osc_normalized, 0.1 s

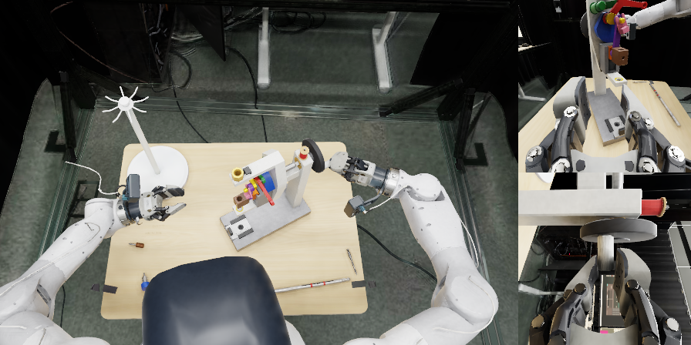R 526 -271 291, 37 93 -1, 1 1 100, 17. L 440 136 250, 15 -96 23, -99 -16 0, 36. Camera 17 -44 1255, 44 -3 -90, -1 -100 2

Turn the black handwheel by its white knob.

[-0.002, -0.002, 0.018, 0.002, -0.006, 0.001, 0.80, 0.000, 0.000, 0.000, 0.000, 0.000, 0.000, 0.43]
